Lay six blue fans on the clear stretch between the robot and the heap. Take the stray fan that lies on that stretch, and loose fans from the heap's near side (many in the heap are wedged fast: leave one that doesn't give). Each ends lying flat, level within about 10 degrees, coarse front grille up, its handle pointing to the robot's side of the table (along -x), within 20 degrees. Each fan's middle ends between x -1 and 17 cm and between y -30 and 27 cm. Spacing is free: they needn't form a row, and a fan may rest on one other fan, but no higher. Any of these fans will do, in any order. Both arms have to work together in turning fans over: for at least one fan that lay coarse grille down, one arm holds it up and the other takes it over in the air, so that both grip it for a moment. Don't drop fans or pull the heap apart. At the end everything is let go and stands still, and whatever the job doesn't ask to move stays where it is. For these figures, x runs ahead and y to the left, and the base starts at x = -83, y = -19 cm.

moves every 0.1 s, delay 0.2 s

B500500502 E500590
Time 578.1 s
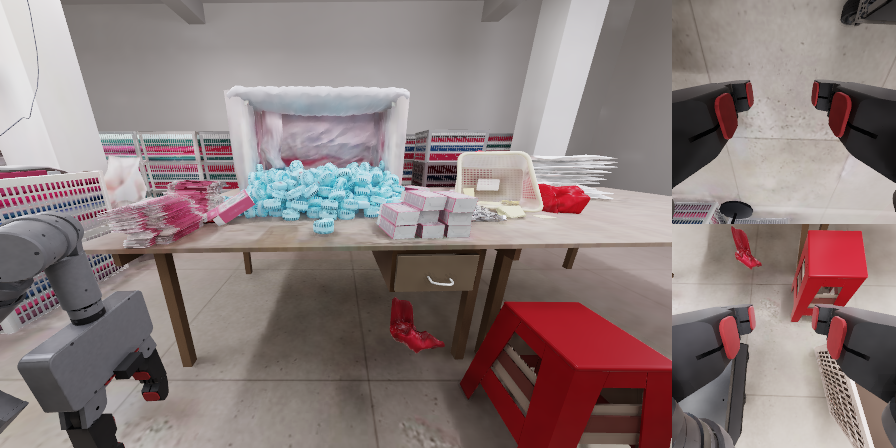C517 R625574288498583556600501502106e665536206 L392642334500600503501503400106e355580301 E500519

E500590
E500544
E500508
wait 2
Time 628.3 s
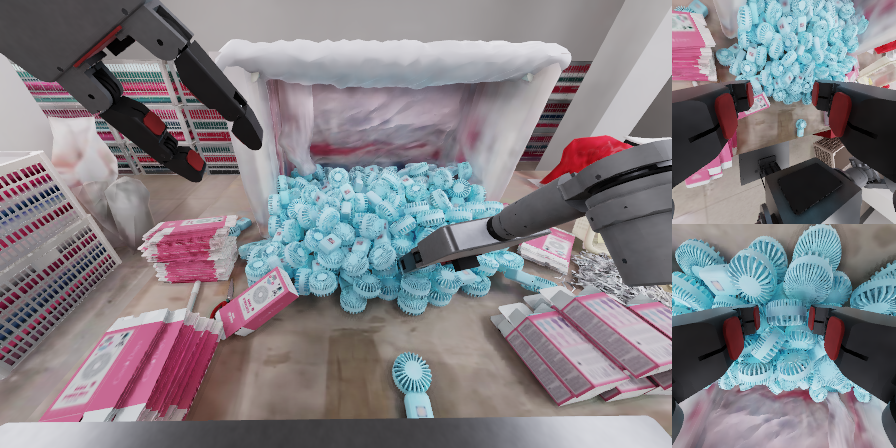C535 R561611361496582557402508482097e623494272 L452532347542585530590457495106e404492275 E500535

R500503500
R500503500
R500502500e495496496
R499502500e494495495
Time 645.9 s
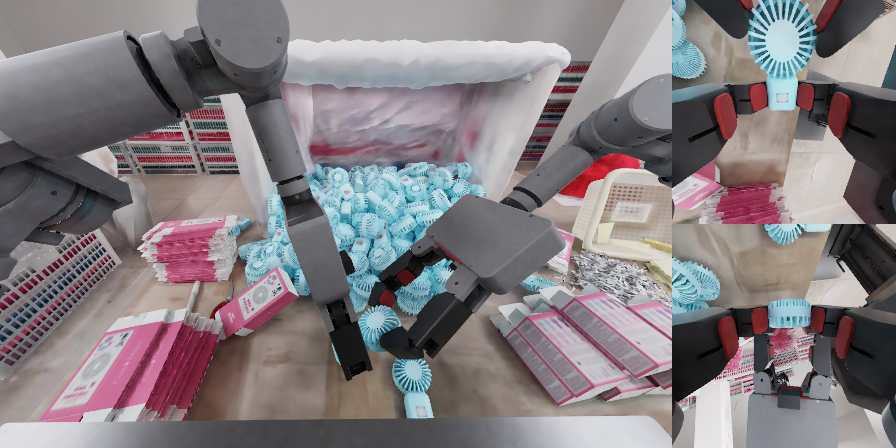C535 R521598309431567474510473404062e648536293 L507605301527593476518470406024e418517298 E500535

R500499501500500500536
R499500500500500500508
hold
hold
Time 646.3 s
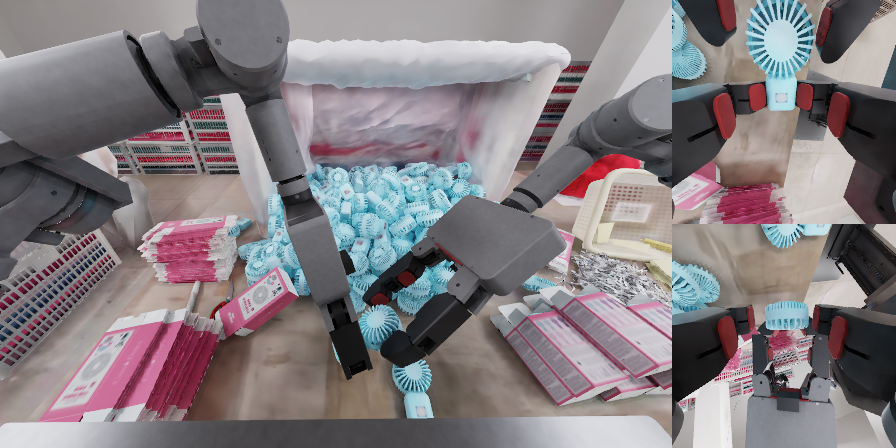C535 R522598309431567473511473404106e648536293 L507605301527593476518470406024e418517298 E500535

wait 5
R502505499504496498500e497497501
R510518496514487493500e489488504
R521532499526476486500e480477505
R533539509536467480500e471467505
R543534525541460475500e464460501
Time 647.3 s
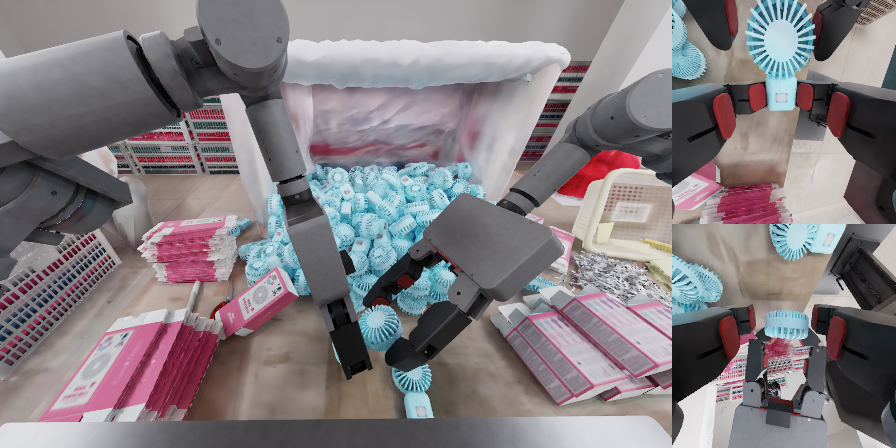C535 R524604308440576475522486404106e644532294 L507605301527593476518470406024e418517298 E500535

R549521541542457471500e460458497
R546502553540459470500e460459492
R538486554534464472500e464465489
R528479546526472477500e471474489
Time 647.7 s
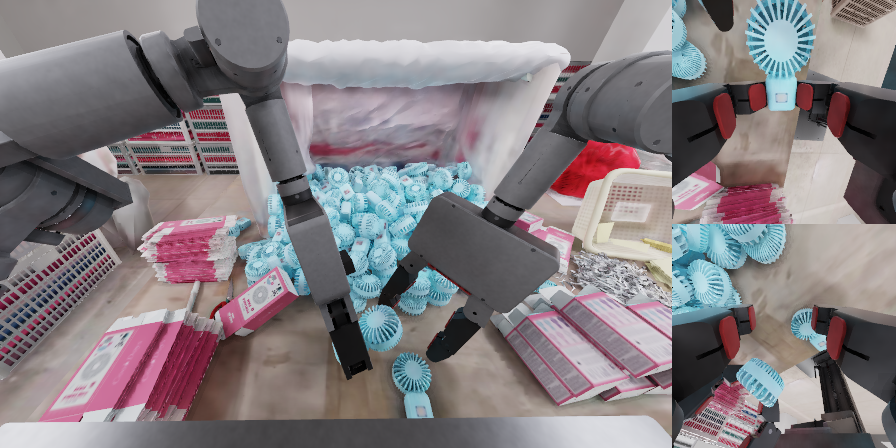C535 R542615321481598505574518436106e630517294 L507605301527593476518470406024e418517298 E500535

R515483529516484485500e482484492
R505492512506495494500e491493497
R501498502
hold
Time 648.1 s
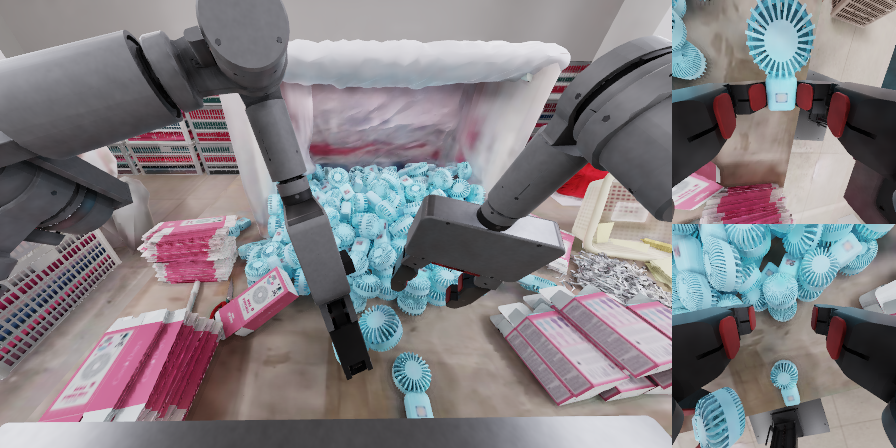C535 R552609337502594535595509470106e619507290 L507605301527593476518470406024e418517298 E500535

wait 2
L499501500500499500490e498499500
L497503502499495502490e498500500
L494506503497490504490e501502501
L490510504496486506490e499503502
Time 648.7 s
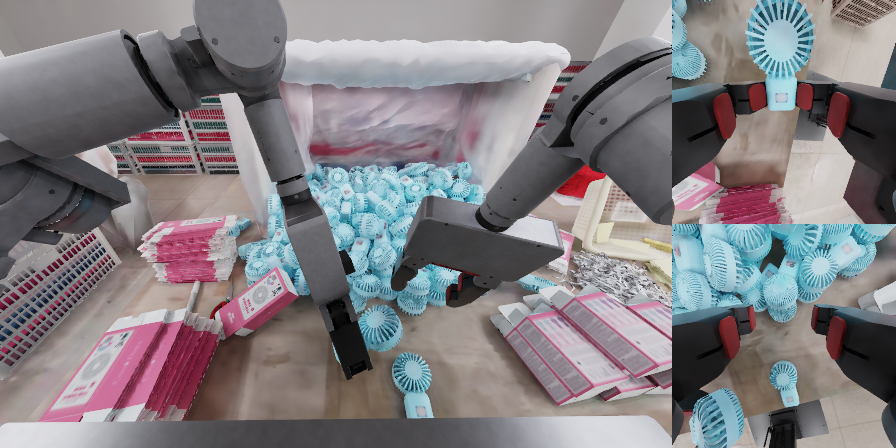C535 R552609337502594535595509470106e618506290 L506605301527593476520470407023e417517298 E500535

L487513506496483508490e500504502
L484514507495480509490e500504503
L483516507494478510490e500505503
L481517508494476511490e501505503
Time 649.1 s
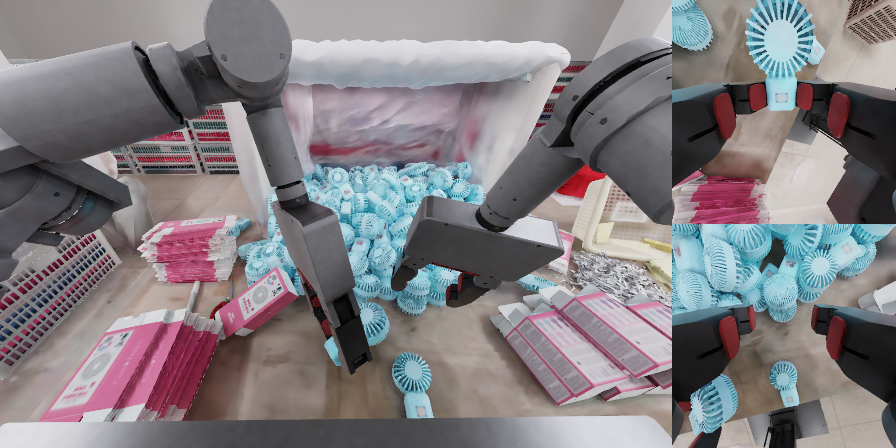C535 R553609337502594535595509470106e618506290 L503609303524594476543468416023e418518298 E500535

L480518507494475511490e499505503
L479517507495474512490e499505504
L479517506495474512490e500506504
L479516506496475511490e498505504
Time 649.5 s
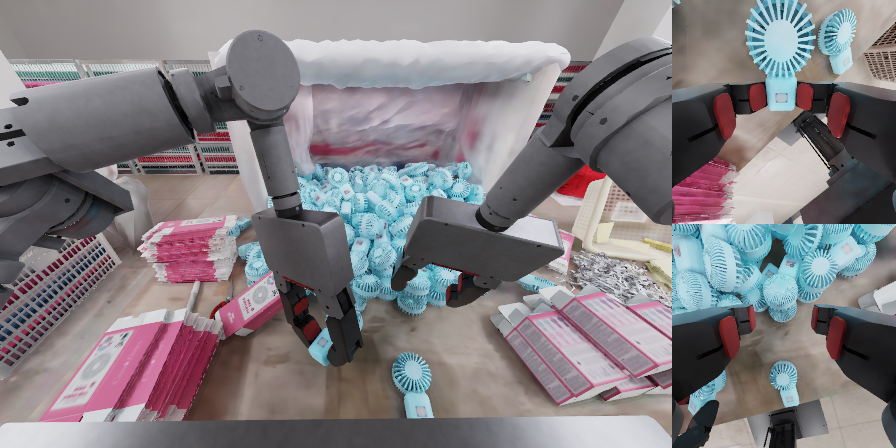C535 R553609337502594535595509470106e618506290 L494616307517595475575471440023e418520300 E500535

L480515505496477511490e499505503
L482513505497479510490e501505503
L484511503498481509490e498504502
L487510503498485507490e498503502
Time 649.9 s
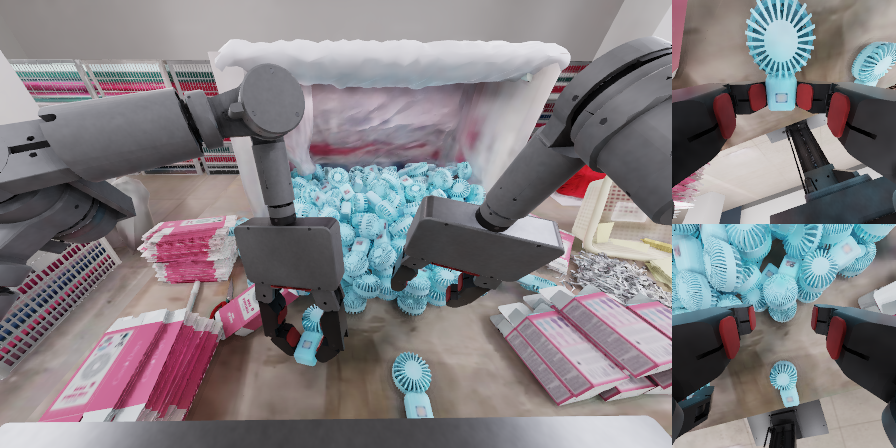C535 R553609337502594535595509470106e618506290 L486623309510596475595483473023e418523301 E500535

L490507502499489505490e499502501
L494504501499494503490e498501501
L498502501e500501500
hold
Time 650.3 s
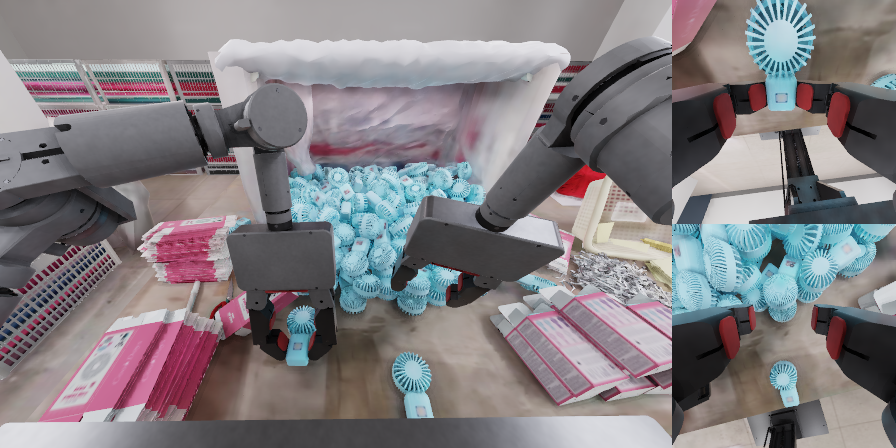C535 R553609337502594535595509470106e618506290 L481626310506596474599492493023e418524302 E500535

hold
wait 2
L499505500
L499510499501499500490
L499510500
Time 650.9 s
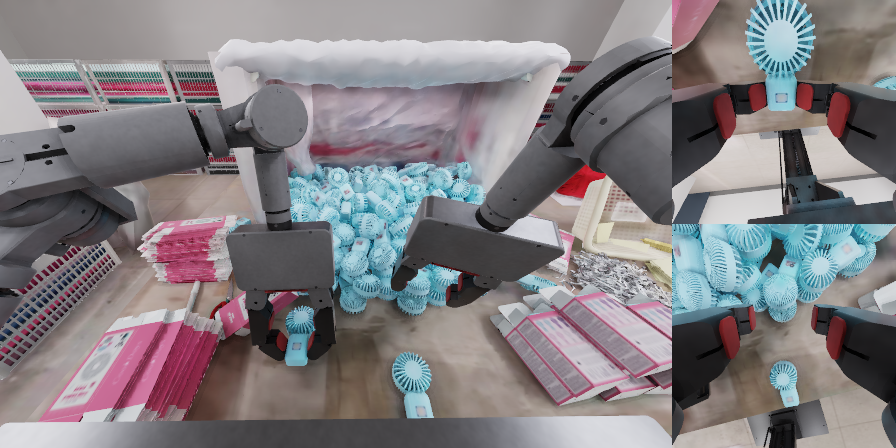C535 R553609337502594535595509470106e618506290 L480627310506596473599492494023e418524302 E500535

L500509501
L500507500
L500504500
L500502500500500500540
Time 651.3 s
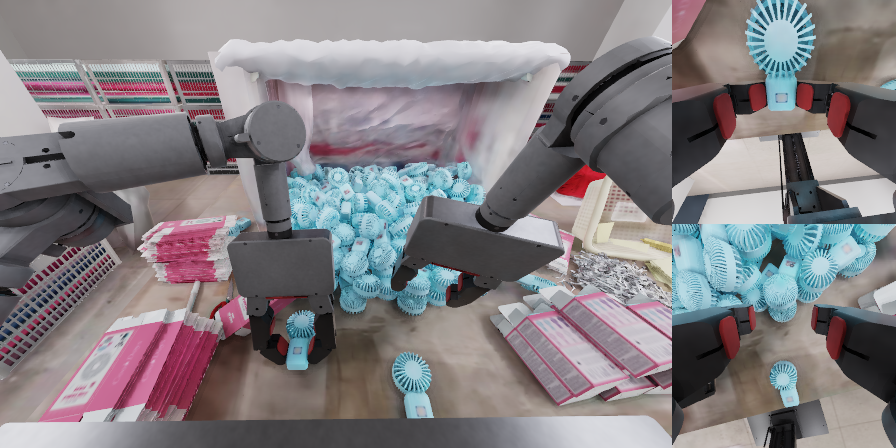C535 R553609337502594535595509470106e618506290 L480631310506596474600492494023e416525303 E500535

L500501500500500500540
L500500500500500500540
L500500500500500500540
L500500500500500500540
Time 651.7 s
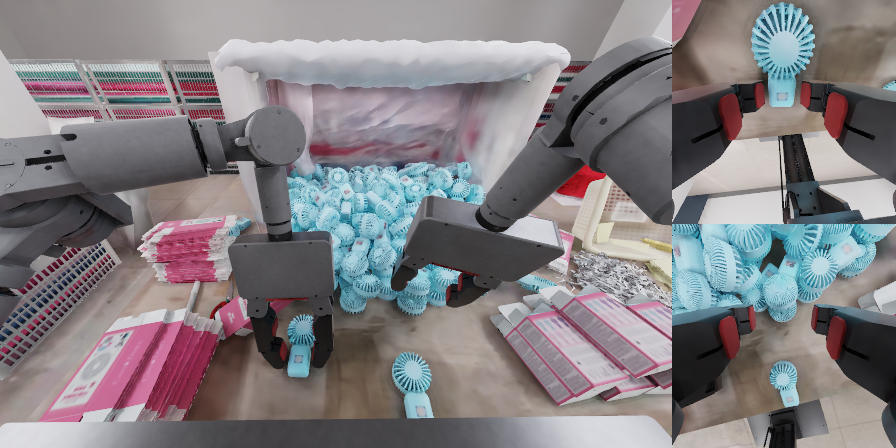C535 R553609337502594535595509470106e618506290 L480631310506596474600492494062e416525303 E500535

L500500500500500500516
hold
hold
hold
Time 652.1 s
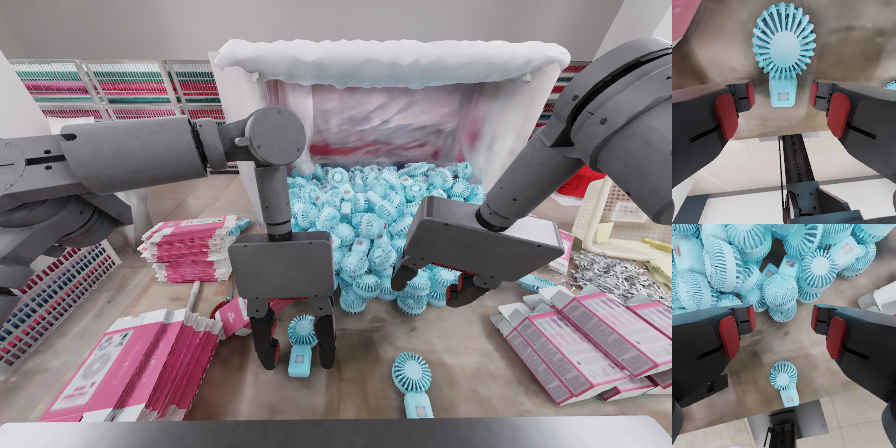C535 R553609337502594535595509470106e618506290 L480631310506596474600492494106e416525303 E500535

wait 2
L499484501
L497468500
L497462499
L498462500
L499478500
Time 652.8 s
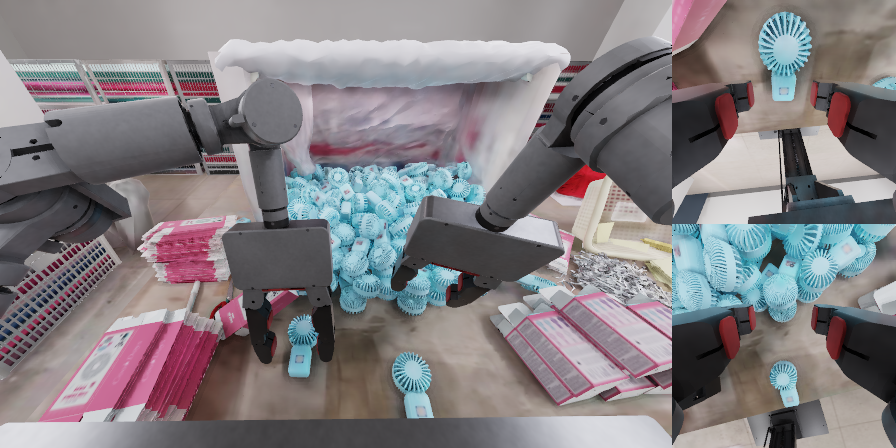C535 R553609337502594535595509470106e618506290 L479623310506596474600492495106e417522301 E500535

L500495500
hold
hold
hold
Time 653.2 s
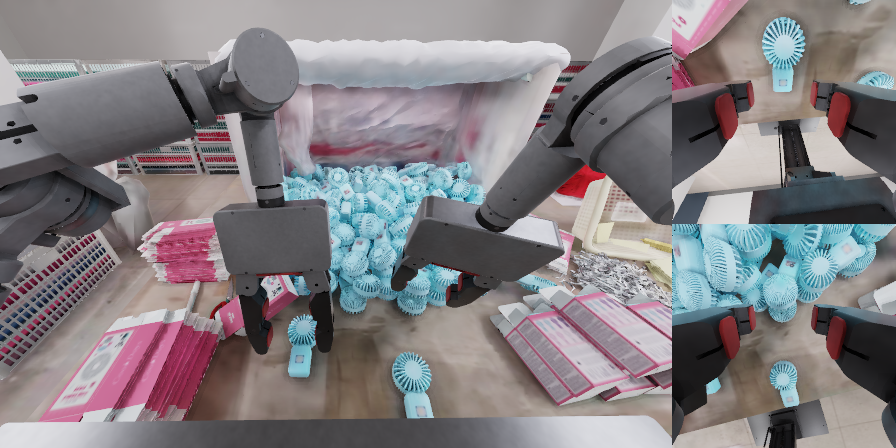C535 R553609337502594535595509470106e618506290 L479615310506596474600492495106e419519299 E500535

hold
R500504505499500500493
R500507510499500499493
R500509511
R500509511499500499500
R500509511
R500509511499500499500
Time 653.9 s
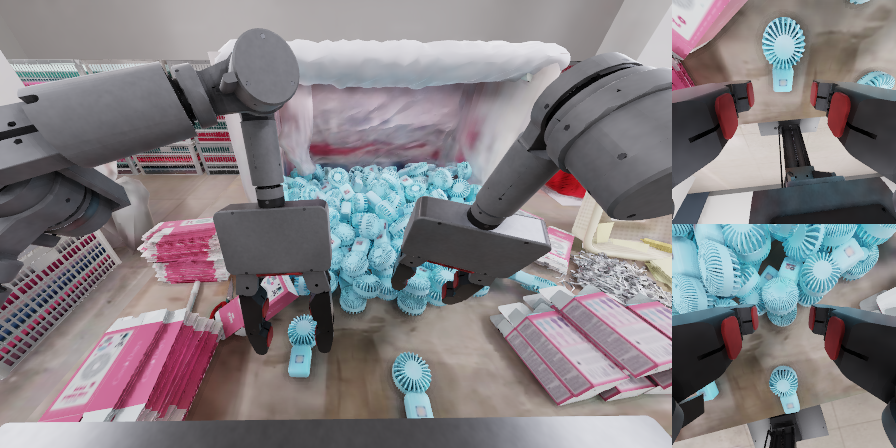C535 R553612341503594534595507470098e617508292 L479615310506596474600492495106e419520299 E500535

R500508510499500499500
R500510507
R500513505
R500511504
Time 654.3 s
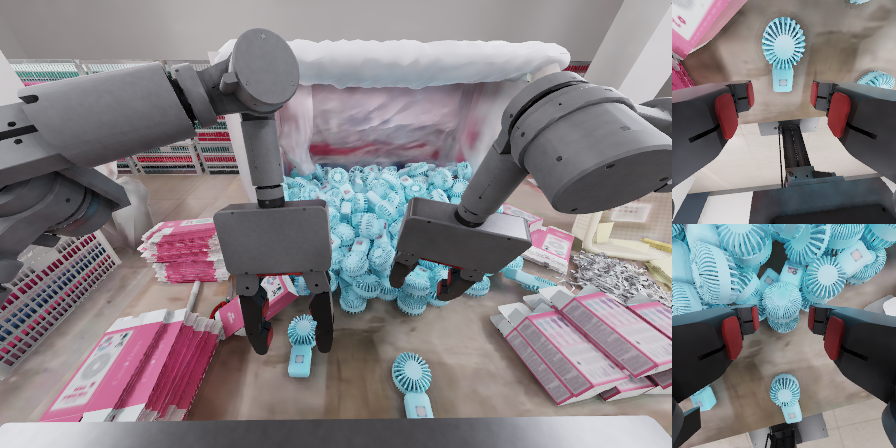C535 R553615345505594532595506470097e615511295 L479615310506596474600492495106e419520299 E500535

R501510504
R501511504
R500511503
R500509503
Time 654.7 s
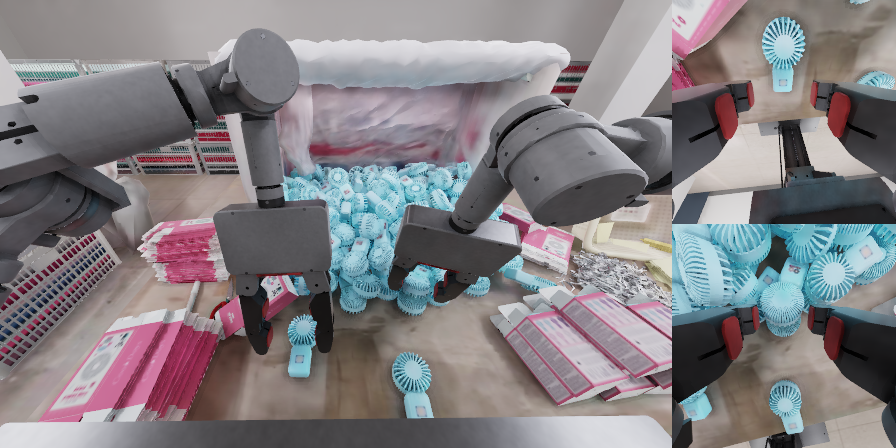C535 R553620347505594532595506470098e615513297 L479615310506596474600492495106e419520299 E500535

R500505502500500500460
R499501501500500500460
R497494499500500500460
R496487498500500500460
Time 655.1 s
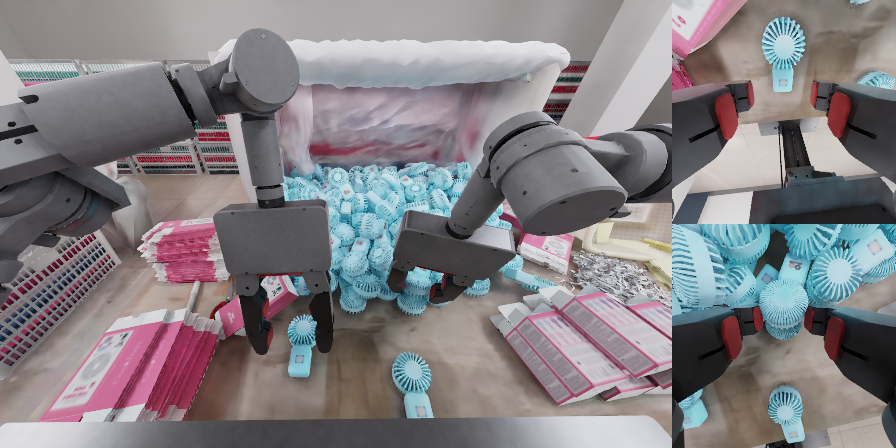C535 R553623348505594532595506470064e615514298 L479615310506596474600492495106e419520299 E500535

R494479496500500500460
R492473495500500500460
R495471486500500500460
R499471477
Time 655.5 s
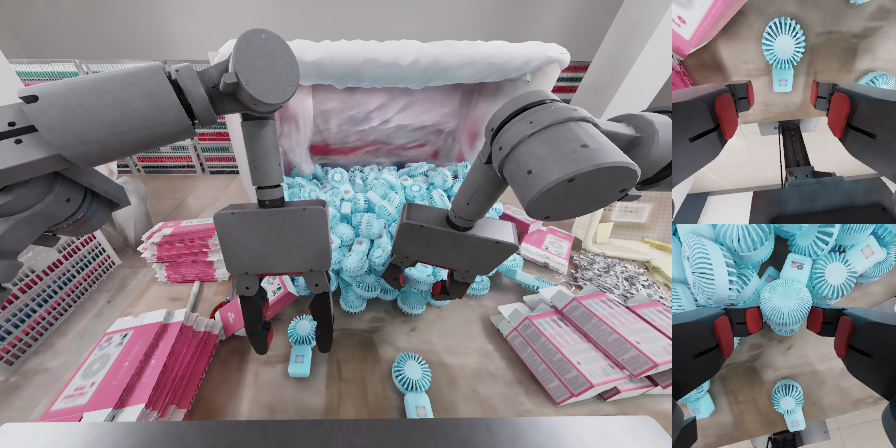C535 R551617346505595532595506469049e614512296 L479615310506596474600492495106e419520299 E500535

R500471473
R499471473
R500484485
R500496497
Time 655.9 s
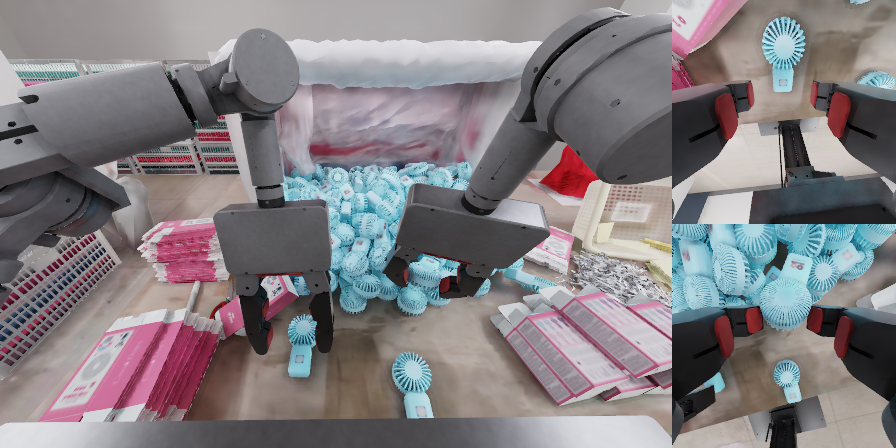C535 R550604337505595532595505470049e613506291 L479615310506596474600492495106e419520299 E500535

hold
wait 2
L501497499500500499500e497499500
L506491496501502496500e488496501
L513482492502505491500e476492501
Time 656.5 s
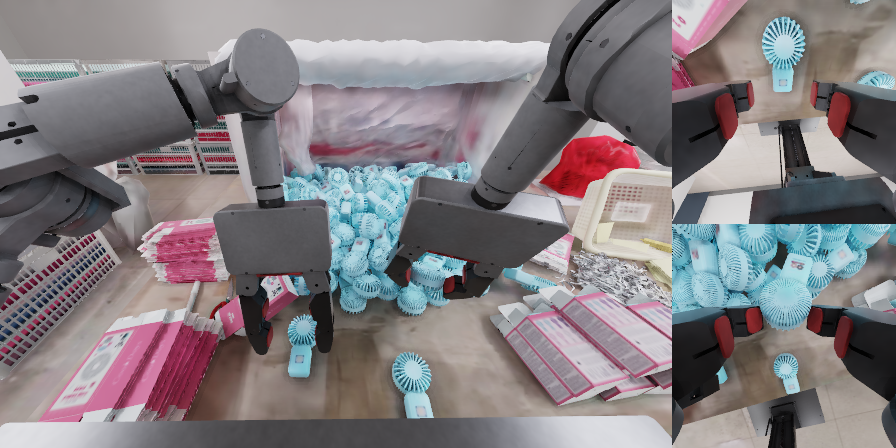C535 R550601335504595532595506470049e612504289 L479615310506596474600492494106e418519299 E500535

L519471489505507487500e464489501
L523460486507509483500e455489499
L524450485510510480500e449489496
L523443480513511479500e446491493
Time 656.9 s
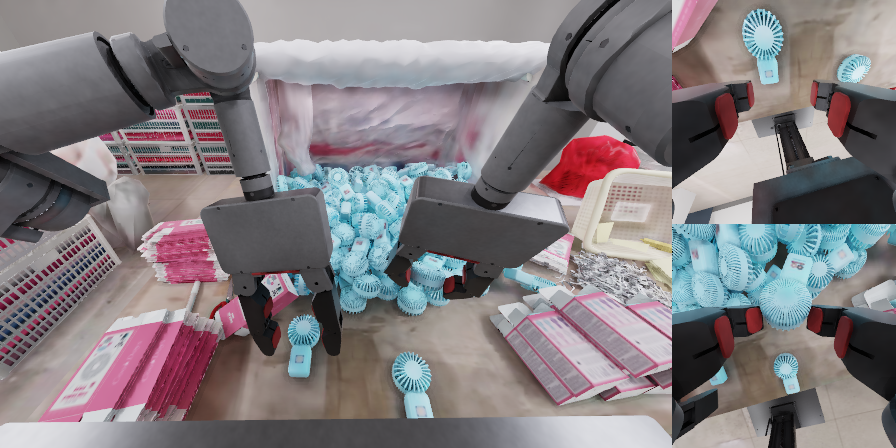C535 R550601335504595532595506470049e612504289 L485606305519596477596478485106e407516299 E500535

L521437476516511478500e445495491
L516438476517511478500e448498489
L511441475517510480500e453501488
L506450477516508483500e461503488
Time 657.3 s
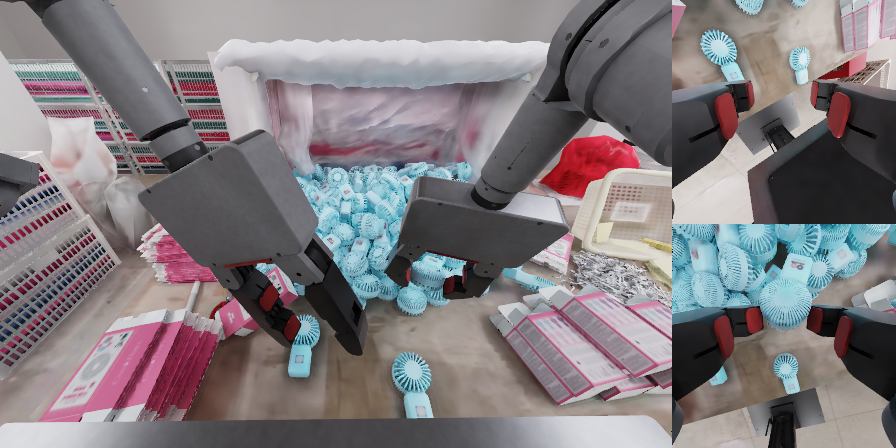C535 R550601335504595532595506470049e612504289 L495582295545589491581455462106e385513296 E500535

L503463483513506487500e470504490
L501478489507503492500e483503494
L500491496503501497500e493501498
L500498500
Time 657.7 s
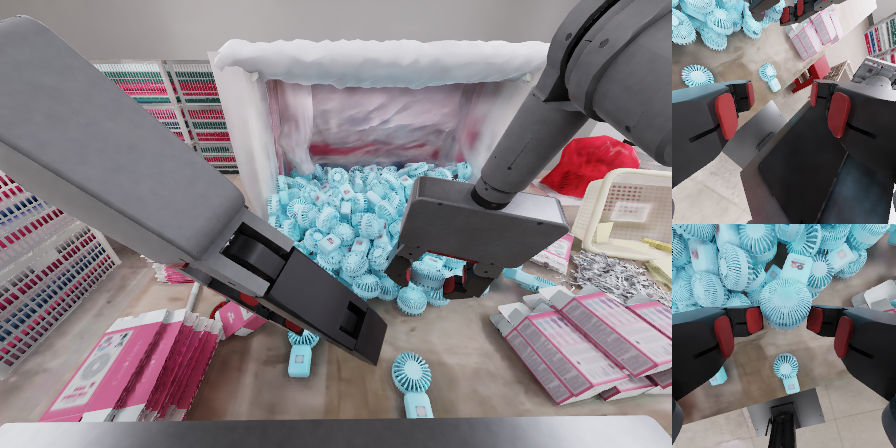C535 R550601335504595532595506470049e612504289 L498563287564577502564448444106e371514292 E500535

hold
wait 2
R499505483491504504490e505507506
R493508444471511513490e518523518
R484498417457513520490e528536523
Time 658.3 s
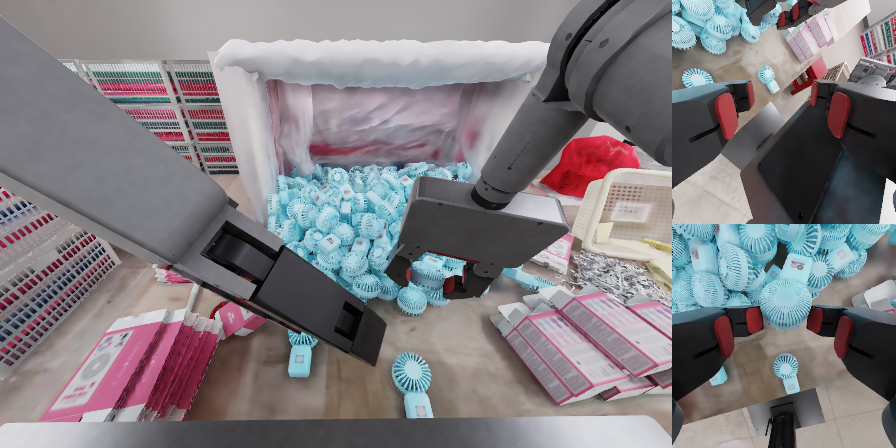C535 R550602333504595530595506469049e614505290 L497562286565576503564448443106e369514291 E500535

R485489432464509518490e524531517
R493491471484504508490e512514507
R499498495497500502490
hold
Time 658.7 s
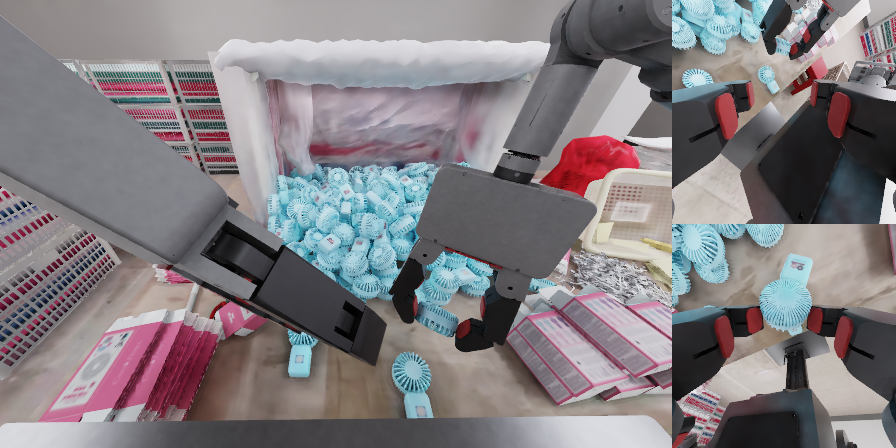C535 R545600308483597485587507451049e622515297 L497562286565576503564448443106e369514291 E500535

hold
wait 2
R496501495497501501490e500503502
R486502481489503505490e503513508
R473501464479505511490e507527515
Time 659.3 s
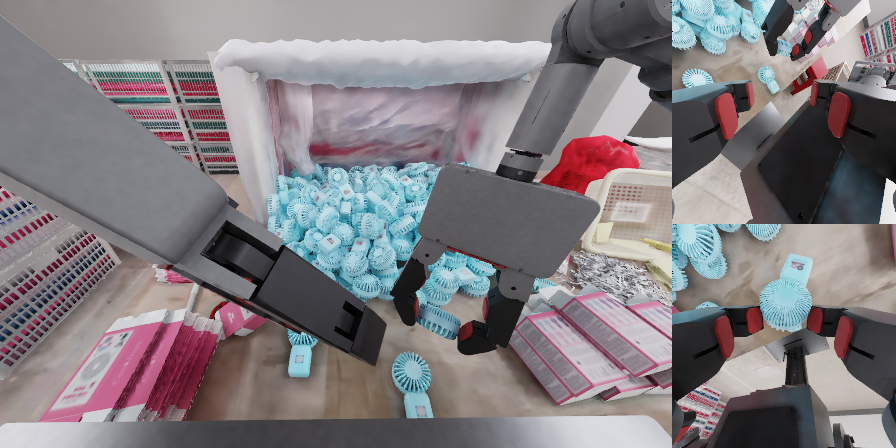C535 R545600307482597482587507452049e623517298 L497562286565576503564448443106e369514291 E500535

R461494453470508516490e511541519
R455481452463511518490e512552520
R453465460458513520490e513559517
R457453477455515521490e515564512
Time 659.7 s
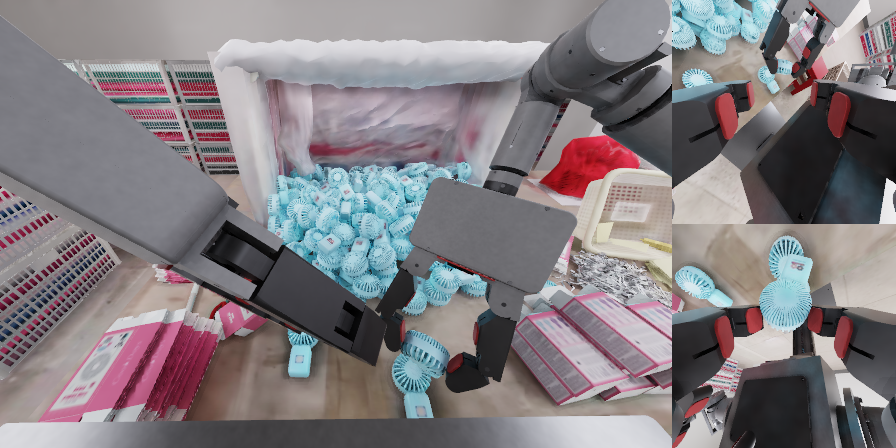C535 R532598292464581454581504442049e626530303 L497562286565576503564448443106e369514291 E500535

R464445498455517520490e515566505
R474445520458518518490e515562499
R486454536462516516490e513556494
R495465542467514513490e509547492
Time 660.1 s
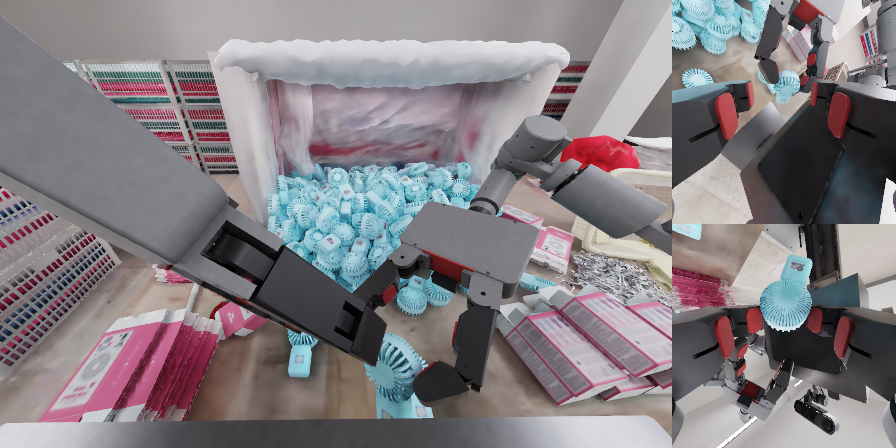C535 R515578285433526431567483428049e631555307 L497562286565576503564448443106e369514291 E500535

R501479538475511509490e509535491
R502490525486507506490e506520493
R501496510495503502490e503507497
R501499502
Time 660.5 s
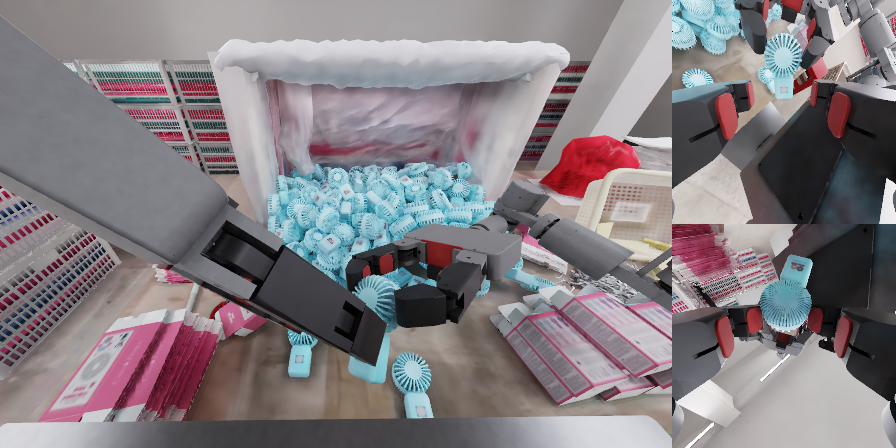C535 R513565301419486443558462428049e635573304 L497562286565576503564448443106e369514291 E500535

hold
hold
hold
hold
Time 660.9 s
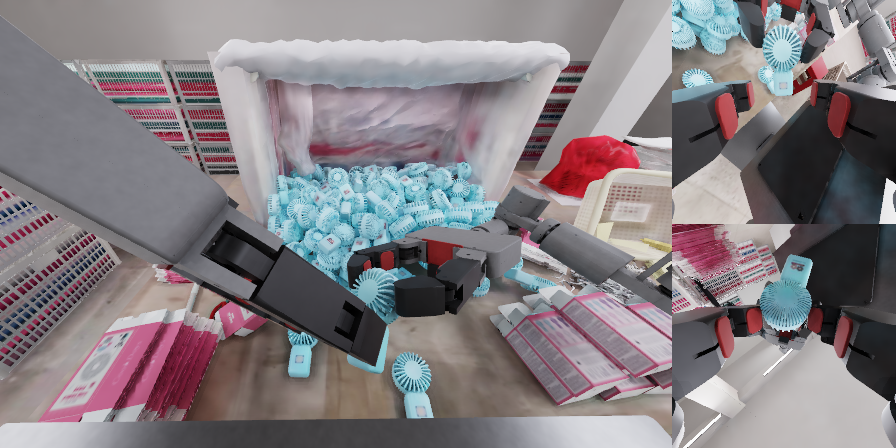C535 R513564303418483445557461428049e636574304 L497562286565576503564448443106e370514292 E500535

L512512502498501501500e509502506
L532536505497502503500e527506516
L535542504497502503500e530507517
L518522500e516504509
L503505499
hold
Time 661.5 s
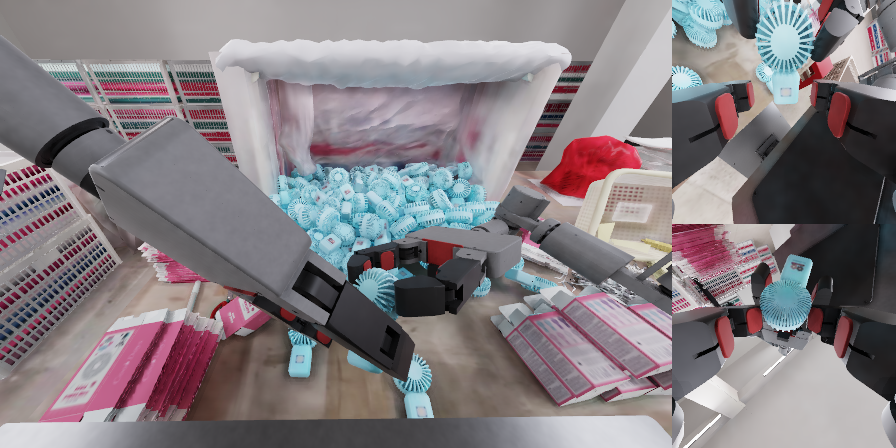C535 R513564303418483445557461428049e636574304 L507574288562579499564449443106e377516296 E500535

hold
hold
L500500500500500500460
L500500500500500500460
L500500501500500500460
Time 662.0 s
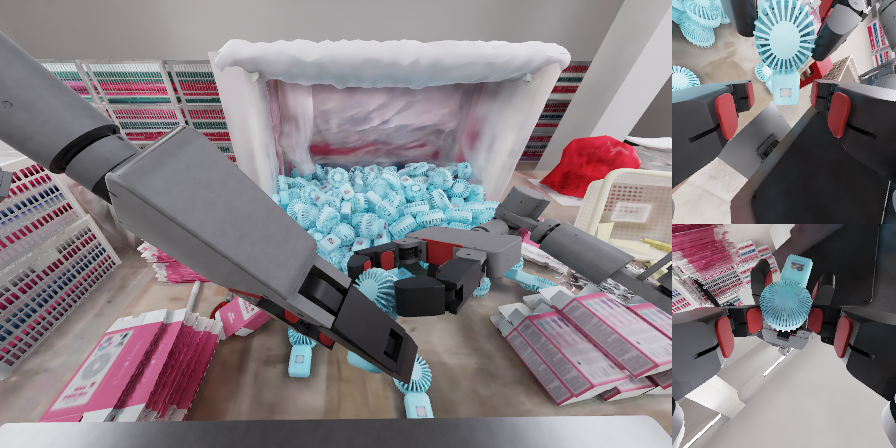C535 R513564303418483445557461428049e636574304 L508575288562579499564449443085e378516297 E500535

L500500500500500500460
L500500500500500500460
L500500500500501500478
L500500500500501500485
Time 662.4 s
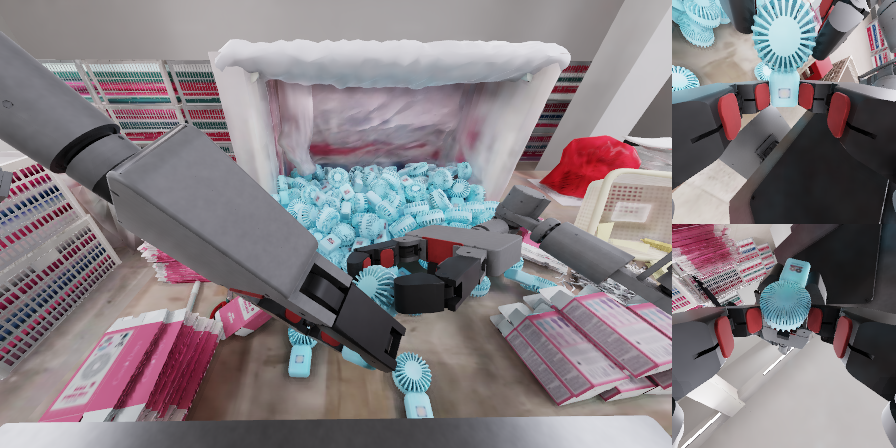C535 R513563303418483445557461427050e636574304 L508574288562578499564448443028e378516297 E500535

L500500500500500500485
L500500500501500500485
hold
hold
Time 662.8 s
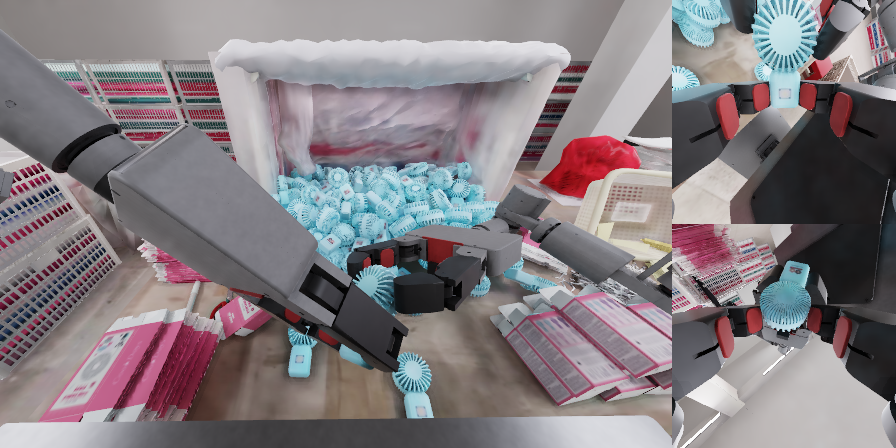C535 R513563303418483445557462427050e636574304 L508575288562578499564448443024e378516297 E500535

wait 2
R500500500500500500540
R500500500500500500540
R500500500500500500540
R500500500500500501522
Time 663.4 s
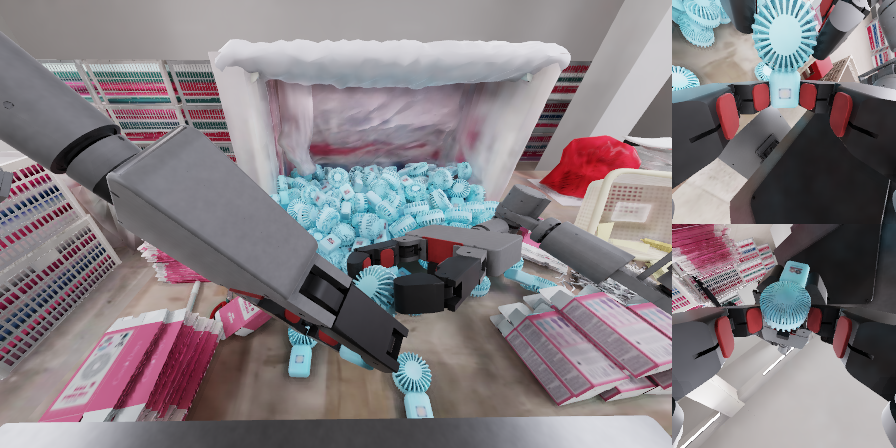C535 R513563303418483445557461427068e636574304 L508575288562578499564449443024e378516297 E500535

R500500500500500500529
R499500500500500500506
R500499500
hold
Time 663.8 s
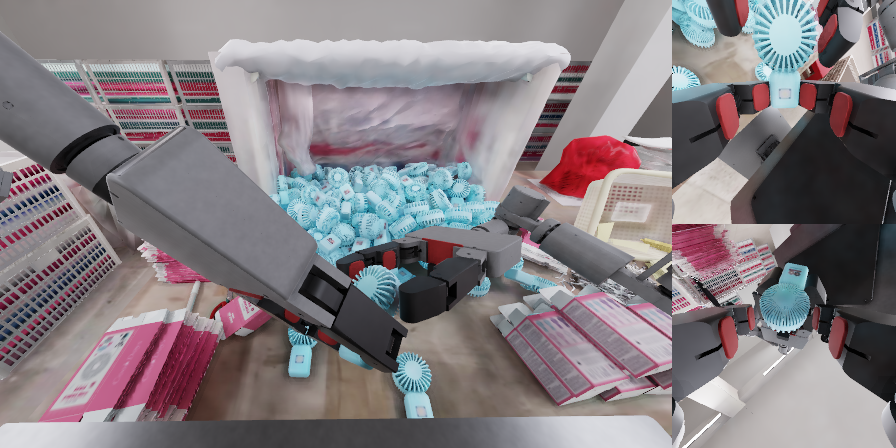C535 R513564303418483445557461428106e636574304 L508575288562579499564449443024e378516297 E500535

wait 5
R514505509504502497500e508493497
R543513526511507493500e524479490
R551514528512509492500e528476486
R527506514506505496500e516488492
R506501502
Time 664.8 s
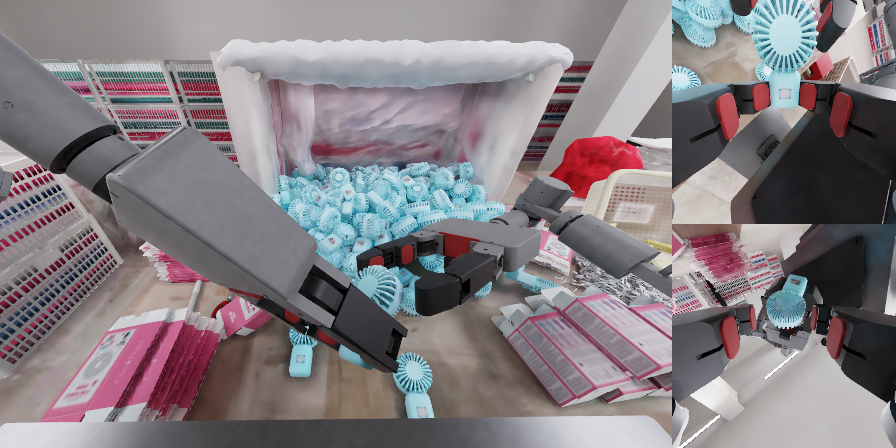C535 R524567310414493449550465421106e640570302 L508575288562579499564449443024e378516297 E500535

hold
hold
hold
hold
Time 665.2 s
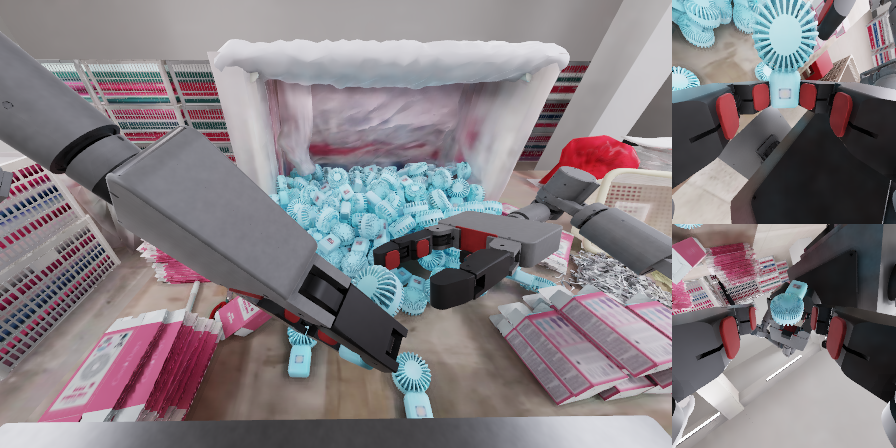C535 R528568312413496451547466418106e644567300 L508575288562579499564449443024e379516297 E500535

L493514501497497505490e505499501
L472550503490490516490e514499504
L444584503485481528490e522501506
L419595499483476536490e528502507
L407585494486475538490e530503507
L414561492490478533490e527503505
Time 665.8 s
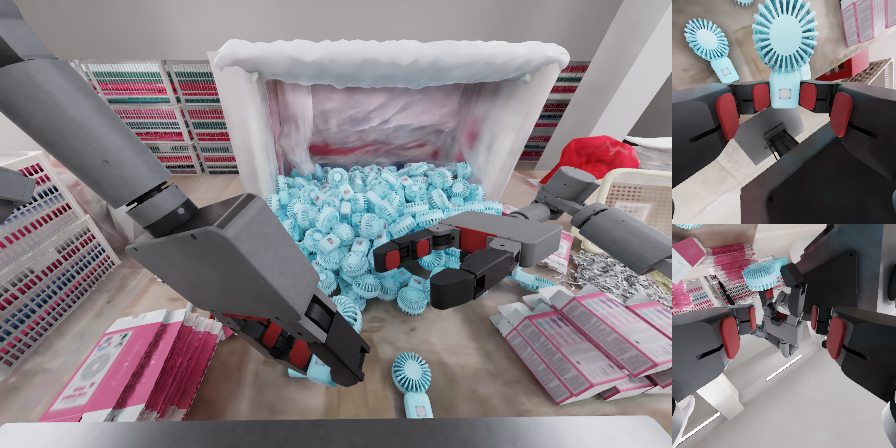C535 R528568312413496451547466418106e644567300 L491599289537593495586463465024e385516298 E500535

L443533494495486522490e517502503
L477512497498495509490e508501501
L496502499
hold
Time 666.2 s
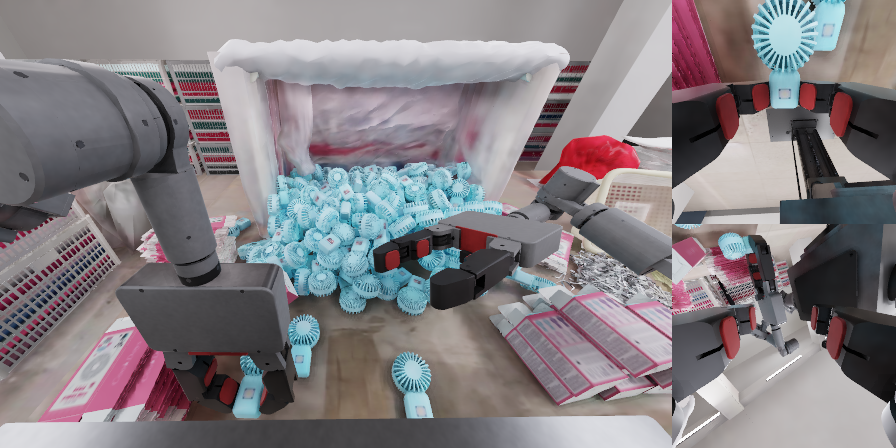C535 R528568312413496451547466418106e644567300 L461621287500599488600499493023e394517300 E500535

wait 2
L500506500
L501512500
L501511500
L500511500
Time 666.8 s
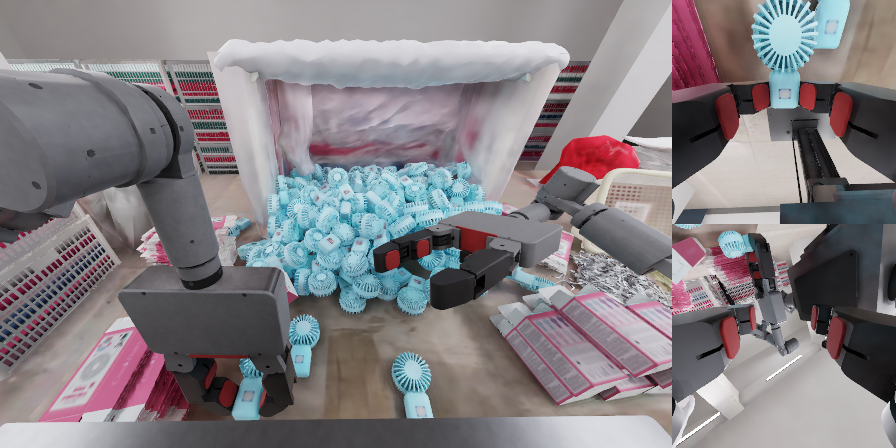C535 R528568312413496451547466418106e644567300 L462623286500599488600499493023e394518301 E500535

L500513500
L500514500
L500510500
L500508500
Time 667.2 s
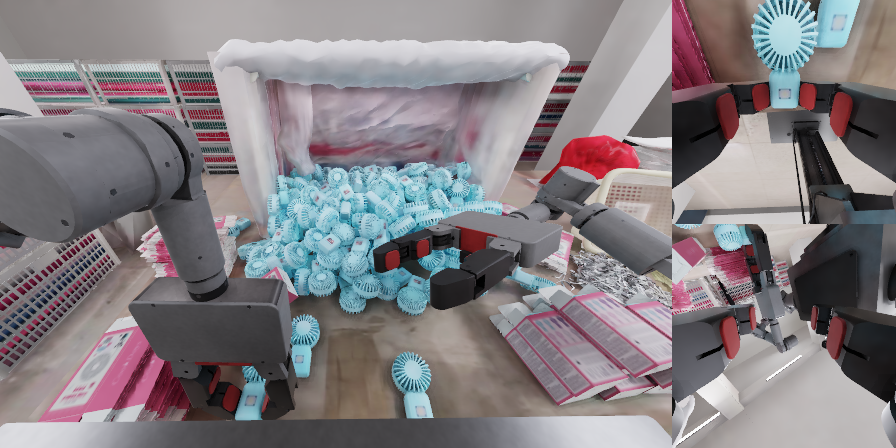C535 R528568312413496451547466418106e644567300 L462628286500599488600499493023e394520302 E500535

L500508501
L500506500
L500504500
L500502500500500500540
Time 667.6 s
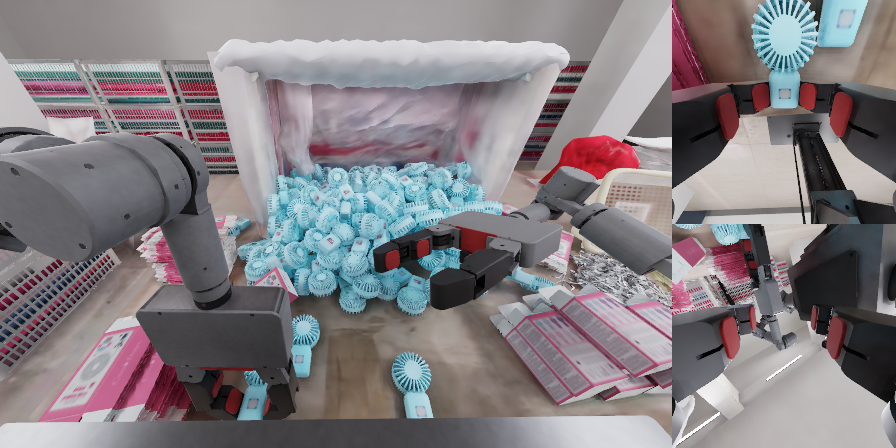C535 R528568312413496451547466418106e644567300 L462631286500599488600499493023e394521303 E500535

L500501500500500500540
L500500500500500500540
L500500500500500500540
L500500500500500500540
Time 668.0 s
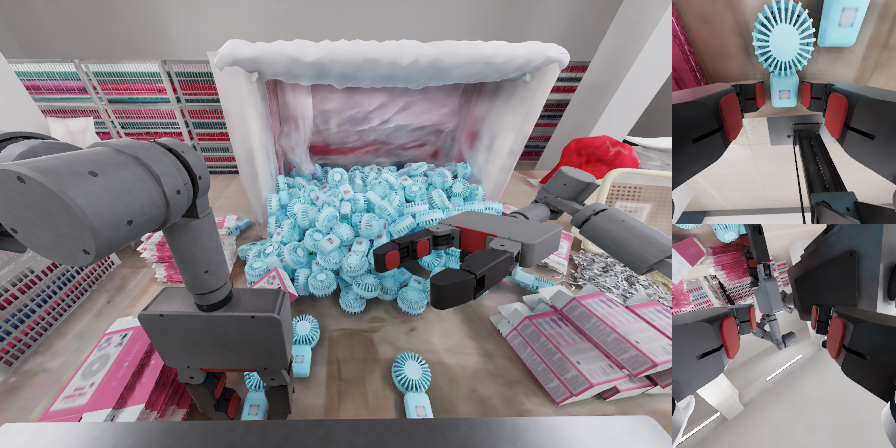C535 R528568312413496451547466418106e644567300 L462632286500599488600499493062e394522303 E500535

L500500500500500500516
hold
hold
hold
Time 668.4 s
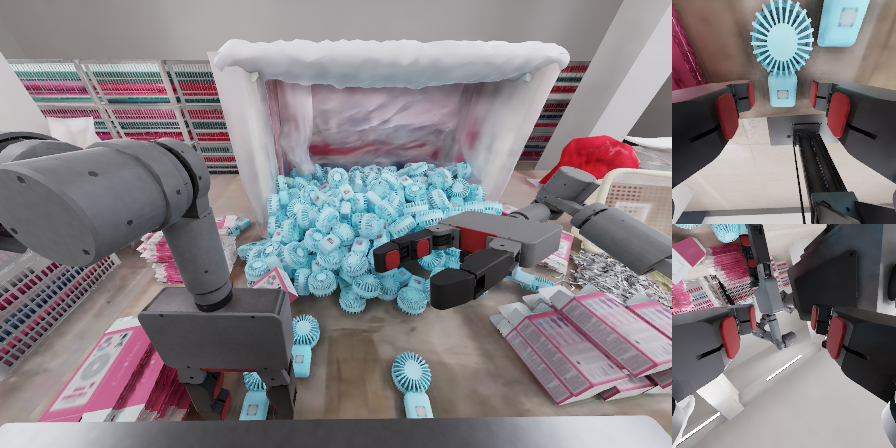C535 R528568312413496451547466418106e644567300 L462632286500599488600499493106e394522303 E500535

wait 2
L500484500
L499467500
L500462500
L499463500
L500479500
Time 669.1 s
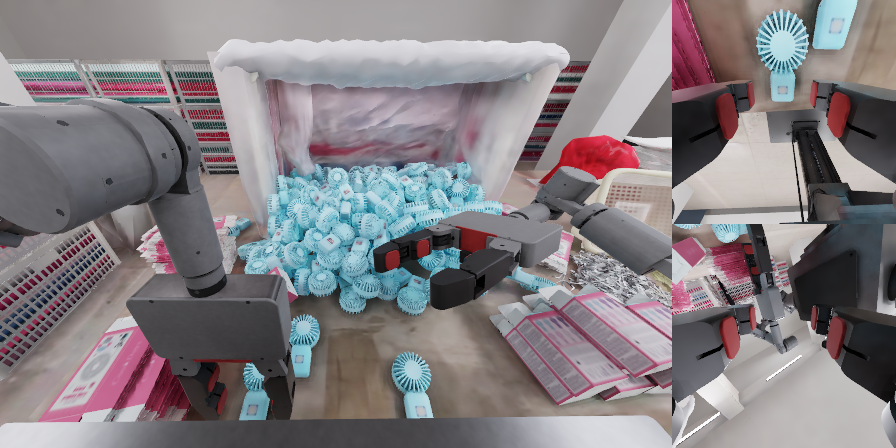C535 R528568312413496451547466418106e644567300 L462624287500599488600499494106e394519301 E500535

L499495499
hold
hold
hold
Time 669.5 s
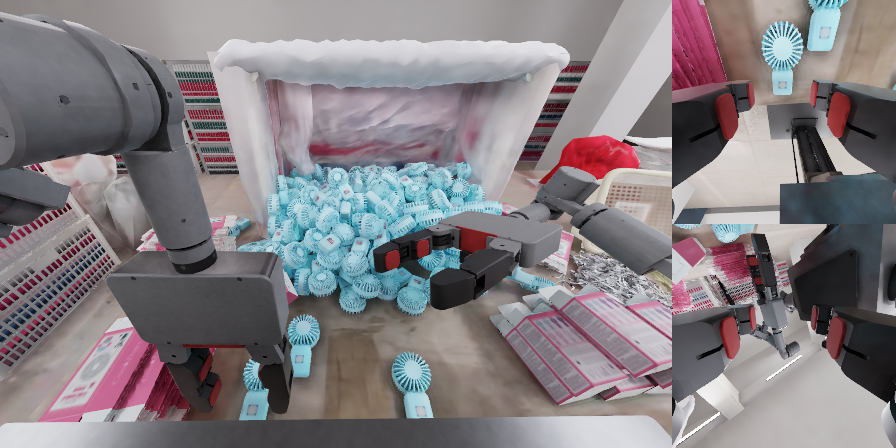C535 R528568312413496451547466418106e644567300 L462616287500599488600499494106e395515299 E500535

hold
R498504498503499499500e497498502
R494515493509496497500e492493507
R489529487516493494500e484485511
R488542484524489491500e479478514
R492553486531485488500e472471516
